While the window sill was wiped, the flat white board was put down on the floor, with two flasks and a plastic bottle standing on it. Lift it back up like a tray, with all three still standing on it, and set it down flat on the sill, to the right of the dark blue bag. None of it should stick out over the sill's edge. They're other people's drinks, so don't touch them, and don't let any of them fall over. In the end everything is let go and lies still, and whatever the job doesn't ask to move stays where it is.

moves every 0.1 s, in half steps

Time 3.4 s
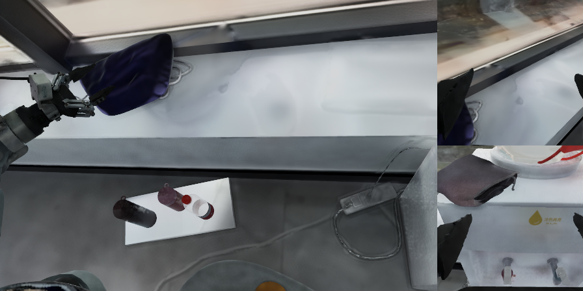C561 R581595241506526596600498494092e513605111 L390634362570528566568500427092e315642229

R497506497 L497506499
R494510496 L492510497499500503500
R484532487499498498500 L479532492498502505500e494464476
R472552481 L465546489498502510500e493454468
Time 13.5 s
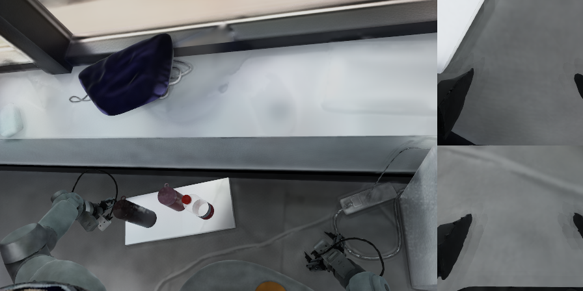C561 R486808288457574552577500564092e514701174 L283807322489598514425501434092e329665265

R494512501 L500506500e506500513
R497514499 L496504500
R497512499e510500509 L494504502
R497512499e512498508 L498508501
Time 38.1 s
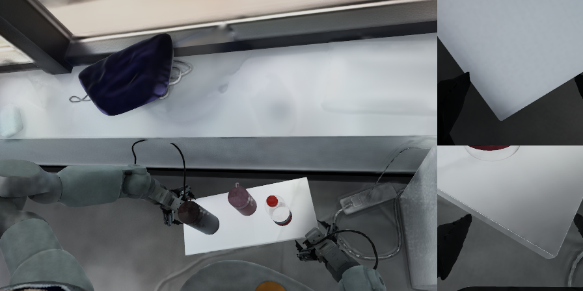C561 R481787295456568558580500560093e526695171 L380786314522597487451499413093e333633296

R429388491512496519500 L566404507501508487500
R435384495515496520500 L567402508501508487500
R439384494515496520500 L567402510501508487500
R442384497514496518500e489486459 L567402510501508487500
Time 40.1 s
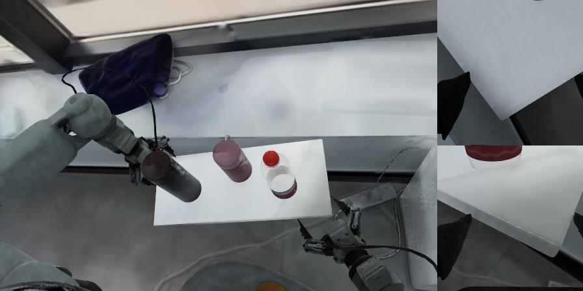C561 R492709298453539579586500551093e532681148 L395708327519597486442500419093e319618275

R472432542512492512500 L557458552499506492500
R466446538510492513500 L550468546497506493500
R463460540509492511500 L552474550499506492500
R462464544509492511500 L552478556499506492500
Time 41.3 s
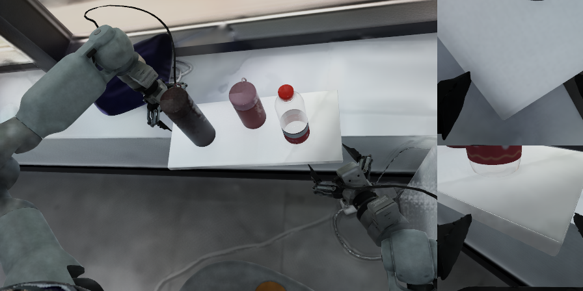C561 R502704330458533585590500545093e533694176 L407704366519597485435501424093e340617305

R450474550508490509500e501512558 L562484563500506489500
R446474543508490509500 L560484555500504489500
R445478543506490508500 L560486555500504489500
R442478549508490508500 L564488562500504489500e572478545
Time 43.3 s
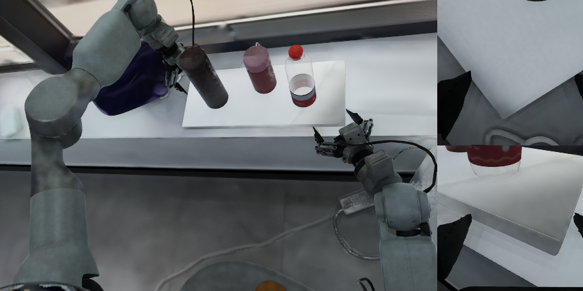C561 R507711356463530588592500539093e532697199 L415712397518597484431501428093e378616325

R429476498505486507500 L559488501501502487500
R432472499507486506500 L562486502501502487500
R431472497507486506500 L562484502501502487500
R431472497508486508500 L561484500502502488500e517488504
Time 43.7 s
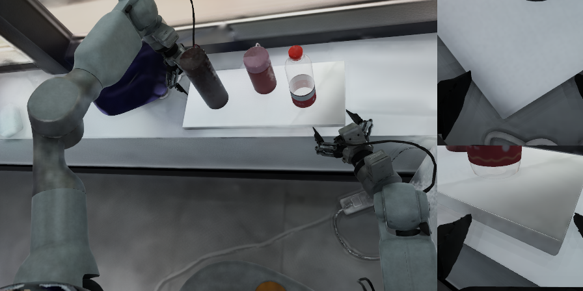C561 R507711356463530588592500539093e532697199 L415713397518597484431501428093e378617325

R429470498508486508500 L561482500502502488500e514486503
R429472498506486508500 L561482500502502488500
R431472497505486507500 L561482500501502487500
R431472497505486507500 L561482500501502487500
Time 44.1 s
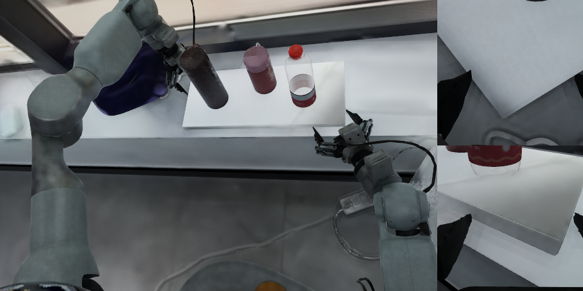C561 R507711356463530588592500539093e532697199 L415713397518597485431501428093e379616325

R431472497506486508500 L561482500501502487500
R431470497508486508500 L560482498501502487500
R433480496505486507500 L556490498500502489500
R437490494505488507500 L553498497500502489500
R440498493502488506500 L547502497501502491500
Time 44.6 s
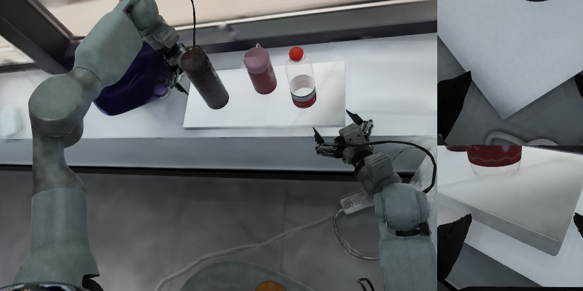C561 R507712356463530588592500539093e532697199 L415713397518597484431501428093e379616326

R445504493500488504500 L540504496499500492500
R452502494500490504500 L533504497499500494500
R458502494500490504500 L527506497500500496500
R467504494499492503500 L521506498501500497500
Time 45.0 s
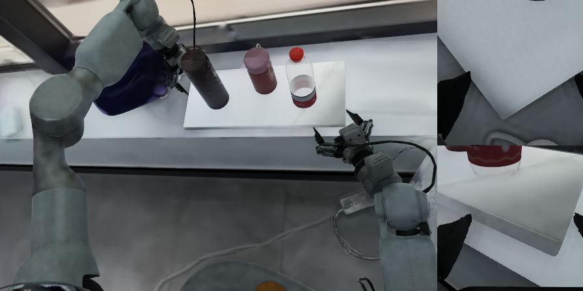C561 R507712356463530588592500539093e532697199 L415713398518597485431501428093e379616326

R476506495498494501500 L512506497502500499500e504486500
R485506496 L506504498501498502500e504484500
R494504496498496501500 L497504497
R502502490 L490500507501500502500
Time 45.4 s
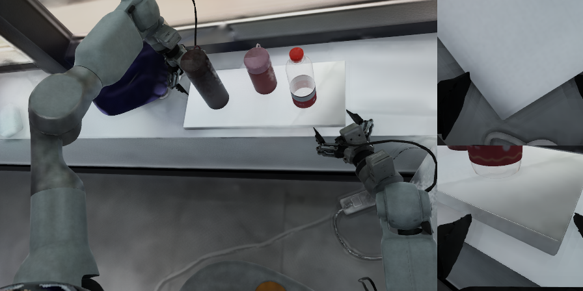C561 R507712356461530587591500540093e533696199 L415714398517598486431501427093e380614326

R508498483498500501500 L482496514
R507494475499504498500 L482488514
R499490472500506500500 L482482510
R490484461500506500500 L489474505503496503500
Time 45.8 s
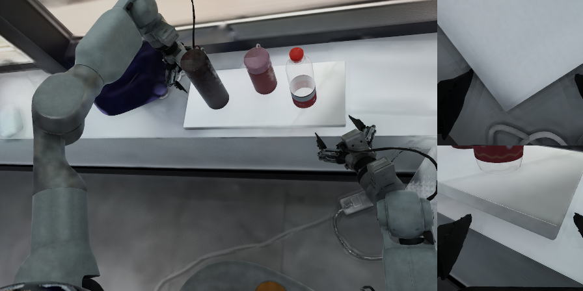C561 R508711351464531588593500538093e533697194 L414711399517598486431502428093e381614326

R488478453500508500500 L488468503e489466496
R486476452501506502500 L487468501e494468496
R484476457501504502500 L484474503
R490480465 L487478501
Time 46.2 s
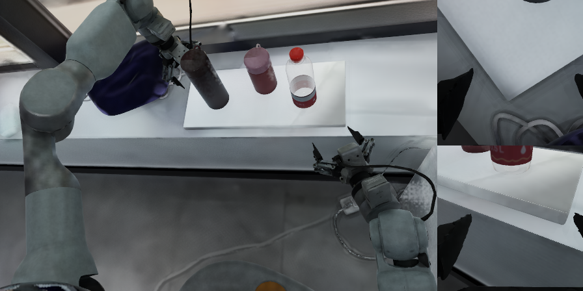C561 R506707342468531589594500534093e531697185 L415705399517598487431502428093e379609325

R491488480 L487488501
R496492485500504500500 L486490502
R495492483 L483488501
R490490482 L484486503
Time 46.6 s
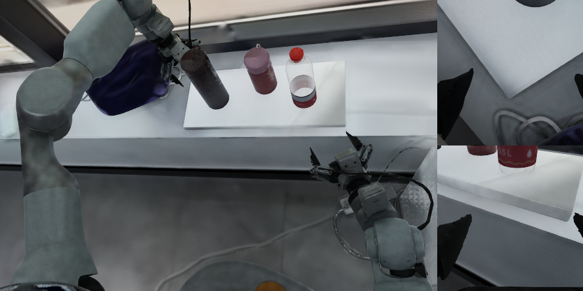C561 R504705338469531590595500533093e530697181 L415703399517598487431502428093e379607325

R494492485 L484490503503498501500
R497494488500502500500e509492485 L486492502e497480497
R497494488e512492486 L485492500e504482498
R494496487 L484492503
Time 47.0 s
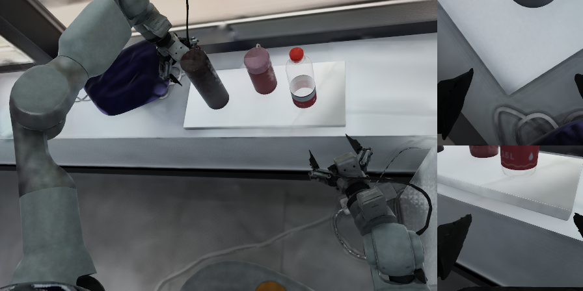C561 R504704336470531590595500531093e531696179 L414702399517598488431503428093e379605324

R493496488500502500500 L488492503
R496498491 L488494503
R496498495 L486498504
Re508496499 L486500502
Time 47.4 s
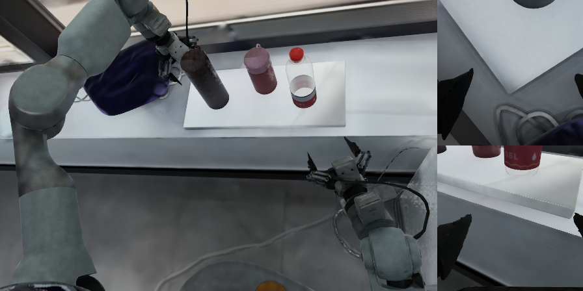C561 R503704334471531590595500531093e531695177 L414701399517598488431504428093e379604324

Re509496501 L486500502
L487500501
L490500502
L492498501
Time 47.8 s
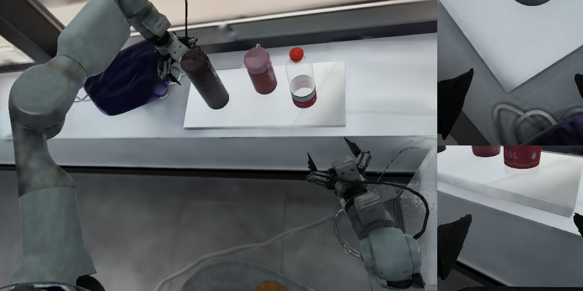C561 R503704334471531590595500531093e531695177 L413701399517598488431503427093e379604324

L494500501
hold
hold
hold
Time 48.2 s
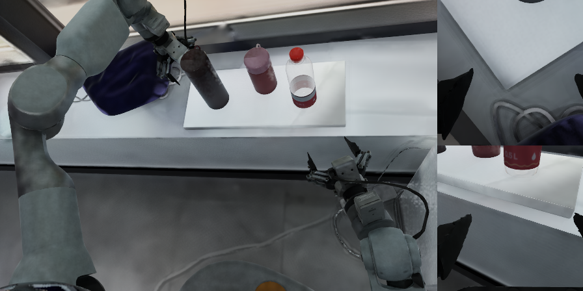C561 R503704334471531590595500531093e531695177 L413701400516598488432503427093e378604324

hold
hold
hold
hold
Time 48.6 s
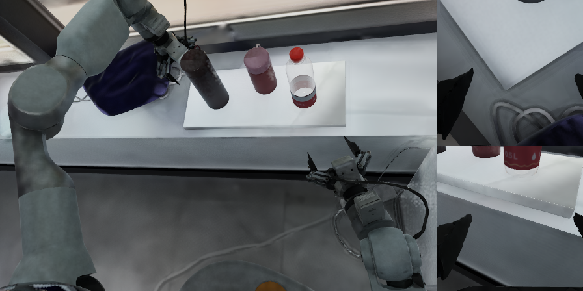C561 R503704334471531590595500531093e531695177 L413701399516598488432503427093e378604324

hold
hold
hold
hold
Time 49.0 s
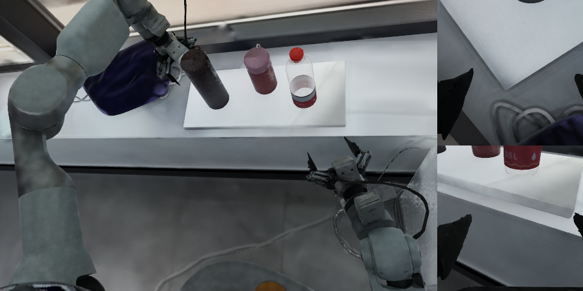C561 R503704334471531590595500531093e531695177 L413701399516598488432503427093e378604324

hold
hold
hold
hold
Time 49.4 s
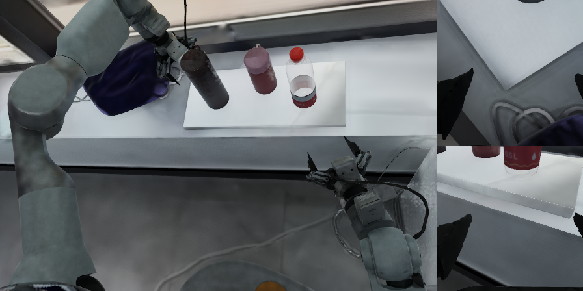C561 R503704334471531590595500531093e531695177 L413701399516598488432503427093e378604324

done
